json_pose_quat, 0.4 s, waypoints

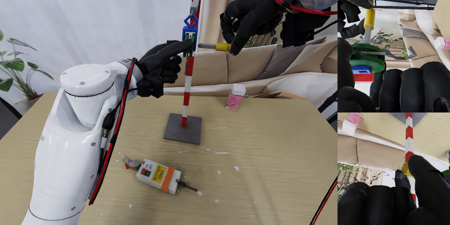R 507 -153 464, 11 47 -87, -98 18 -3, 14, tips 15 -137 198, 21 -149 187, -4 -128 129, 4 -129 100, 23 -132 101. L 520 -60 449, 7 -90 43, 85 -17 -50, 48, tips -27 127 200, -11 184 193, -21 139 96, -6 135 87, 10 128 81. Camera 161 -12 621, 68 1 -74, 0 -100 -1
{"right": {"position": [0.507, -0.153, 0.464], "rotation": [0.201, -0.624, 0.740, 0.151], "gripper": 0.014, "thumb": [0.015, -0.137, 0.198], "index": [0.021, -0.149, 0.187], "middle": [-0.004, -0.128, 0.129], "ring": [0.004, -0.129, 0.100], "little": [0.023, -0.132, 0.101]}, "left": {"position": [0.520, -0.060, 0.449], "rotation": [0.428, 0.235, 0.481, -0.729], "gripper": 0.048, "thumb": [-0.027, 0.127, 0.200], "index": [-0.011, 0.184, 0.193], "middle": [-0.021, 0.139, 0.096], "ring": [-0.006, 0.135, 0.087], "little": [0.010, 0.128, 0.081]}}

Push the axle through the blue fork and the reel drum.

{"right": {"position": [0.506, -0.150, 0.462], "rotation": [0.194, -0.623, 0.742, 0.157], "gripper": 0.000, "thumb": [0.014, -0.137, 0.198], "index": [0.021, -0.150, 0.188]}, "left": {"rotation": [0.428, 0.234, 0.480, -0.729], "gripper": 0.000, "thumb": [-0.028, 0.127, 0.200], "index": [-0.012, 0.185, 0.193]}}
